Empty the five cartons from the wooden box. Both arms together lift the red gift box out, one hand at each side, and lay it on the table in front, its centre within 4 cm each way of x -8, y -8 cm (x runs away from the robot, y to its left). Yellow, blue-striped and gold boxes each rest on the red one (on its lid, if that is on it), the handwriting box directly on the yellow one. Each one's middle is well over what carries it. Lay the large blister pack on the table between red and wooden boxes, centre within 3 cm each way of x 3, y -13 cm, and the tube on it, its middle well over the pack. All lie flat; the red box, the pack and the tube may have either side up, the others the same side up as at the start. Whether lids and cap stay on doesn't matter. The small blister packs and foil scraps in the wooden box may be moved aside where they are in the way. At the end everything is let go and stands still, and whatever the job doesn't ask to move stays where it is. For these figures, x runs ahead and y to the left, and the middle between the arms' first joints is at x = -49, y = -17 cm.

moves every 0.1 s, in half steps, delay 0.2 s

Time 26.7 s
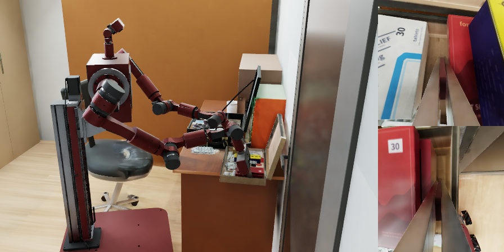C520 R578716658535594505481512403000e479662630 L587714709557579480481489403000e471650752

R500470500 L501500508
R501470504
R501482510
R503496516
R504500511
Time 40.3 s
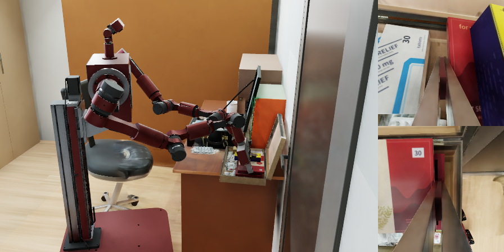C520 R578709661532594494479501402000e483655635 L588712709557579479481488403000e471649752

R499498504
hold
R501500504
R501500504
R499500504
R499498504
R501498504
R501500504
R495500498 L495502491
R489498493 L492502484
R486502490 L491504480
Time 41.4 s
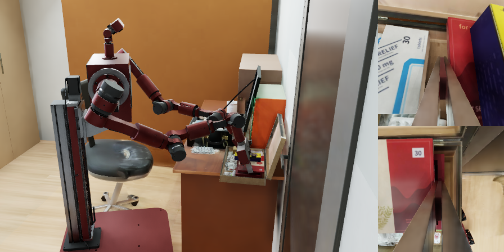C520 R578708661533594494479501402000e483655635 L588711709557579479481488403000e471649752

R488504489 L492504482
R492506496 L494508487
R497510503 L498510494
R499510504 L501510496
R499508504 L499510496
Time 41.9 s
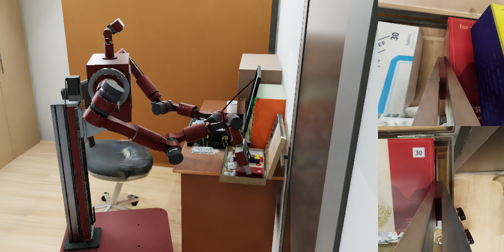C520 R576709658533594494479502402000e480658634 L586712706558579479480488403000e470650750

R501504496 L500506506
R500500487 L503502516
R497500492 L501502510
L501500504
hold
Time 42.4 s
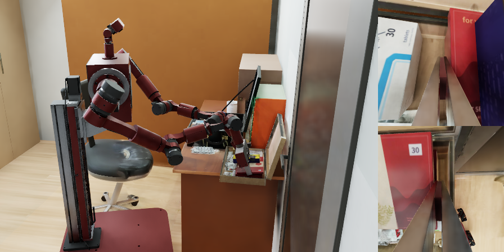C520 R576709658533594496479503402000e480659634 L587714706558579478480487403000e470650751

hold
R498502494498500501500 L501502508
R499502490496500499500 L501502515
R500502494 L499500511
hold
hold
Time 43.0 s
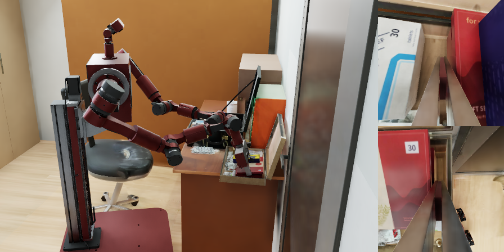C520 R576710657533594495479502402000e480659633 L587714708558579478480487403000e470650752

hold
R500504500 L501502504498500501500
R502508499 L502502506494498502500
R502512499
R500514500
R502510506503500501500
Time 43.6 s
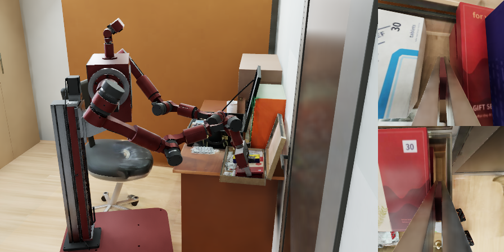C520 R576711657534594495480502402000e480659633 L586715709556579476481485403000e470651753

R503506509506500500500
R501508510512500498500
R501510508514500497500
R499512504512500498500 L501500496
R501514502510500499500 L499500492
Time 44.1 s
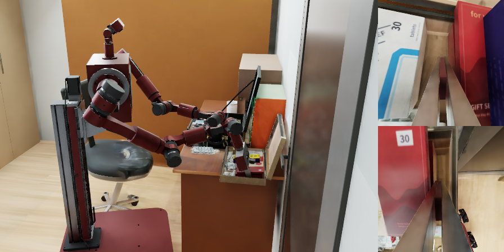C520 R576713658534594500480507402000e479661632 L586715709556579476481485403000e470651753

R500508506 L497498486
R502502512 L497500484
R503500514 L497500484
R503500514 L496500482
R502500512 L498498488
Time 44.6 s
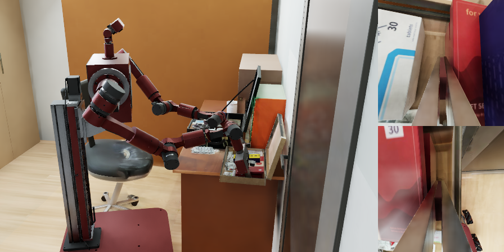C520 R576716659535594504480512403000e478662631 L586715708557579477481486403000e470651752

R501498508 L500498494
R501494508 L498496494
R501492508 L498492494
R496486508 L496484493
R496478508 L494478496
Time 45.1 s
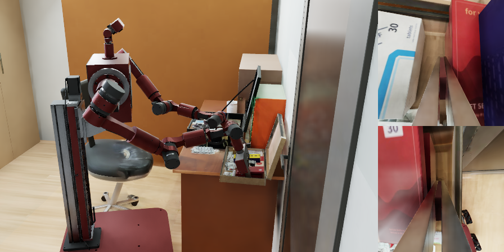C520 R577716659534594503480511403000e478662632 L586715708557579479481487403000e470650751

R494472508 L494474496
R492468509 L492472494
R491470511 L489472498
R490472514 L487474500
R494484513 L491486499
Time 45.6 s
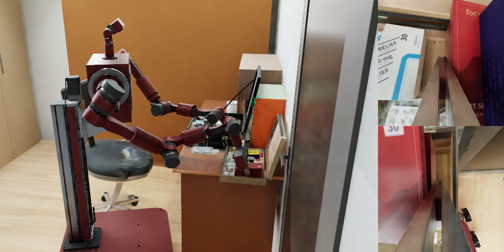C520 R575710659534594503479510403000e478661633 L585708708557579479481487403000e468652751

R497494510 L496498495
R501498508 L498500494
R501498508 L498500494
R501498508 L500500494
R501498508 L500500494
R501498508 L498498494
R501496508 L498498494
R500496506 L498500494
R500498506 L500500494
R501498508 L500500494
R501498508 L500498494
R501498508 L500498494
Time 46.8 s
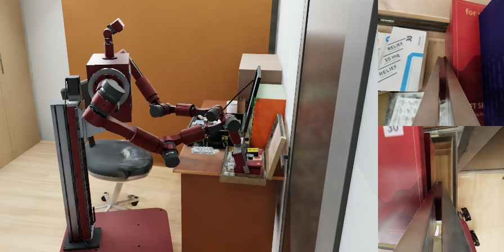C520 R574708660534594503479510403000e477661634 L583706708557579479481487403000e466655751

R493494511 L490494497
R486490513 L485492501
R467484522 L467488507
R453478529 L451482512
R431482538 L427488523
R414488546 L411492530
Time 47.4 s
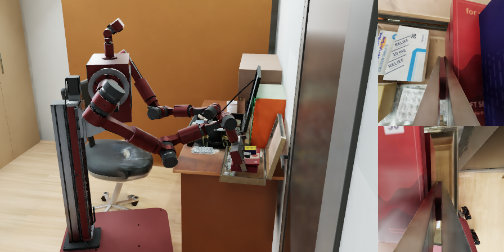C520 R569705662534594503479510403000e473663636 L579703710557579479481487403000e462659751

R403494550 L400502534
R397500552 L395508534
R395502553 L393510534
R398500554 L394510536
R396502555 L394510536
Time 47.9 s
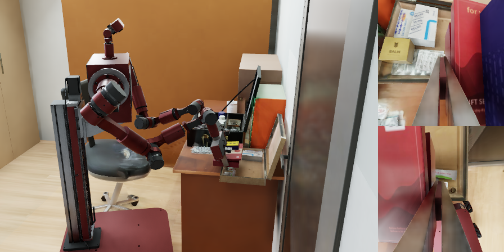C520 R546703672534594502479510403000e455668644 L555701720558579479482487403000e443675751

R395502553 L393506534
R397504552 L395512534
R398510554 L395518534
R404526552 L401532532
R411538547 L407544530
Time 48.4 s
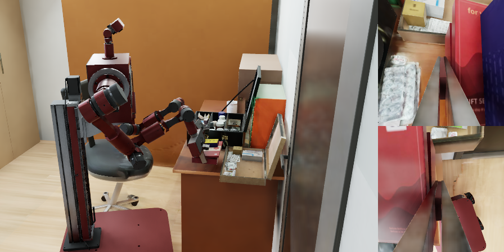C520 R519705683534594502479510403000e432671650 L529702732558579479482487402000e420686755

R427540540 L423546522
R440538535 L438544517
R462532526 L458536508
R479526520 L473530501
R490518514 L488522496
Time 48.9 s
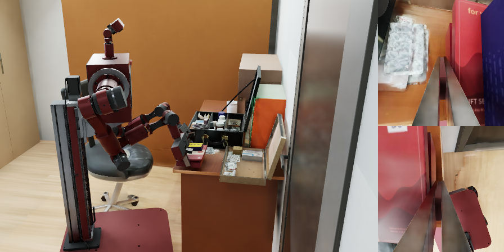C520 R499714691534594502479510403000e413672649 L509712740558579479482488402000e399692761

R495514510 L494520494
R499506509 L497510492
R501502510 L497502492
R502500512 L497500491
R502500512 L497502491
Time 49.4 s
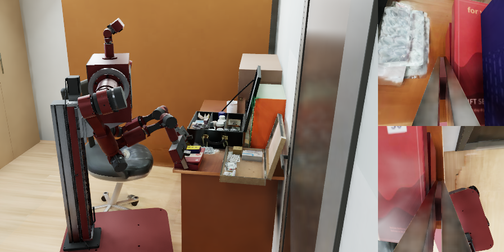C520 R498717692535594503479510403000e410673648 L507716741558579479482488402000e394692763

R501500510 L499500492
R500500500500500500500 L500500500
R500500500500500500500
R503490514 L500490494
R503478509 L501490497
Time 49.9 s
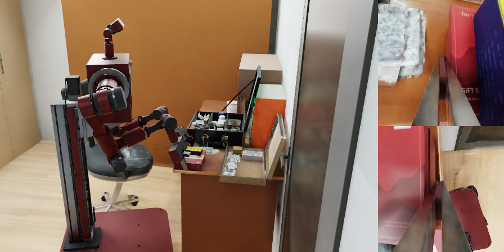C520 R497718690534594501480509402000e410673648 L507717739557579478481486403000e394692763

R504474511 L500498500
R501484504
R501494504 L499500496
R501498504 L498498494
R500498506 L498500494
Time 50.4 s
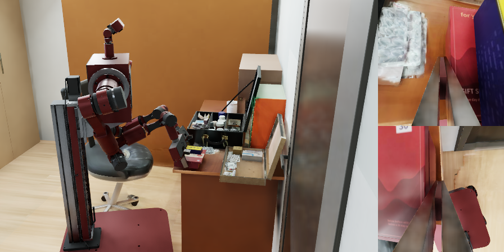C520 R497715690534594501480509402000e411672649 L507715739557579478481487403000e395692763

R500500506 L501500496
R501498504 L501500496
R501502504 L499502496
R499508504 L499502496
R500510506 L499502496
R499508504 L501502496
R499504496 L501500502
R498500488 L501500510
R499488485499494498500 L504492511502500499500
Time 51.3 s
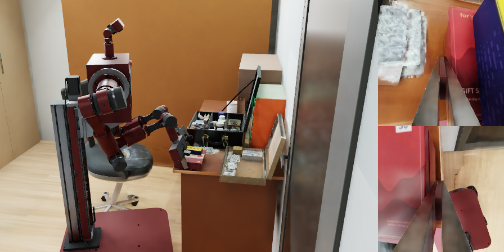C520 R497717690534594502480509403000e410673648 L507716739557579478481486403000e395692763

R501478483497490499500 L505486513
R507460478495480498500 L503464509506500500500
R515444476494472494500 L499446504508500499500
R521454476494474494500 L508422499512502498500
R523468475494478496500 L515408501515502499500
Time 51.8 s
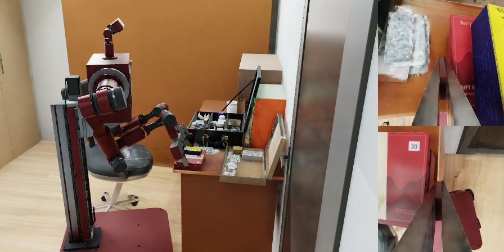C520 R499708686536593505495507400000e412675646 L507710741557580480481489402000e400692762

R535474465494472494500 L523412499512500498500
R546476455491468492500 L524428496509500497500
R538484462494478496500 L516452497508500497500
R525488475497486497500 L510470499
R511494488497492499500 L506486500
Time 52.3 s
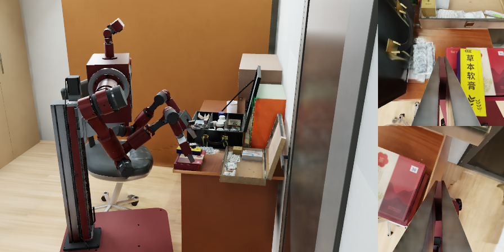C520 R507702678539592508518501402000e420678642 L511692741558581488480499402000e414689756

R503500497 L502496499
hold
hold
R495502504502506506500 L499504503501500508500
R490504508503510509500 L498510501503500514500
R479506520505520521500 L498518501501502527500
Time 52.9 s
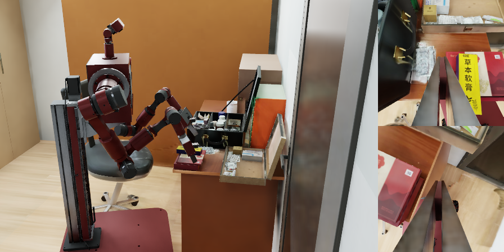C520 R508701676538592509522501402000e424677642 L512689741556582489480500402000e420686754

R469512527507530532500 L492528503501502540500
R464512536509536539500 L492532501502502550500
R460514539510538543500 L490538501503504558500
R471512533509530533500 L494530502500502551500
R481512524506522523500 L498524501500502542500
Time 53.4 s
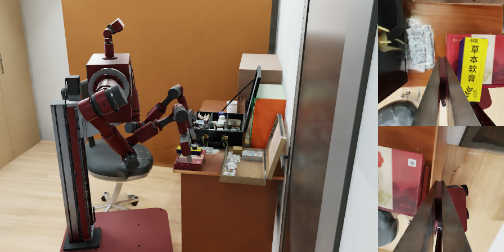C520 R501704682515599508496508400000e426671651 L509697741525596490480495402000e433680750

R489518518503512514500 L498520501501502527500
R494524519502504506500 L500516500500500513500
R497526516 L497532497
R501526515 L496550495
R501516508 L497544497
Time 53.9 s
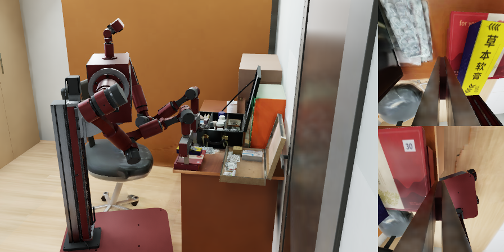C520 R498709688502599510480510403000e429666656 L509703741499599490480490402000e445673749

R499504503 L497532499
L499516498
L499506498
hold
hold
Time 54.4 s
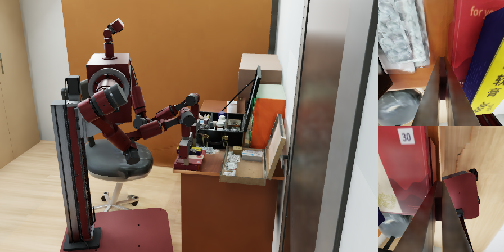C520 R497711689501599510480510402000e428666656 L508711741498599490480490402000e441676750

R501504502 L499506498
R501506504497500499500 L499512496
R503504508 L497510491
R503502514 L497504484
R503500514 L497500486
R502498512 L498500488
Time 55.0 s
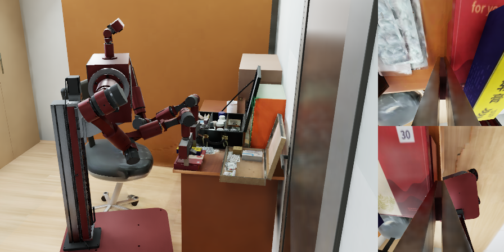C520 R498712690501600509480509402000e428666656 L508713740498599490481490402000e440676749

R503498508 L499500492
R502500506 L499500496
R501492504 L499492496
R501482504 L499484496
R499478504 L498480494
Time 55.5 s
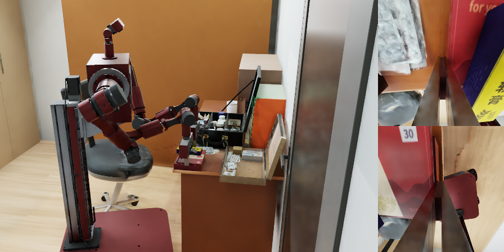C520 R498713691501600508480508402000e429665657 L508713739499600491481491402000e440676749

R499478504 L498478494
R491486505 L490486497
R486492507 L482494498
R481496506 L478500499
R483498506 L478502499
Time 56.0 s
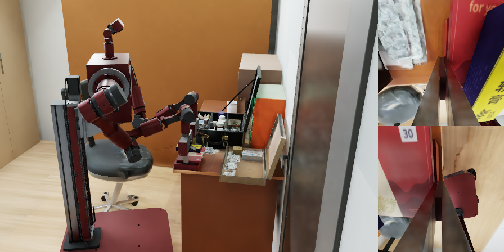C520 R497709691501600508480508402000e429664658 L507708739499600491481491402000e441675748

R489500506 L487500498
R498498505 L495500498
R502498506 L499500496
R502498506 L499500496
R501498504 L499500496
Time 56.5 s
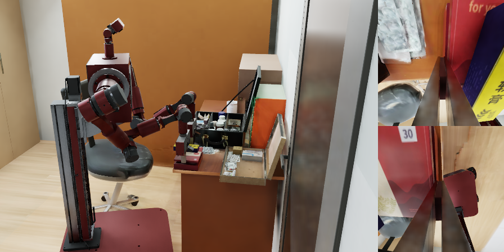C520 R494708691501600508480508402000e426664658 L504708739499600491482491402000e438676747

R499498504
R500498506
R502498506
R501498504
R501498504
R502498506 L499500496
R500498506 L499500496
R499498504 L499500496
R501506504 L499508496
R502512506 L499514496
R502514506 L499516496
R501516504 L499518496
R501512504 L499514496
R502510506 L499510496
R502506506 L499508496
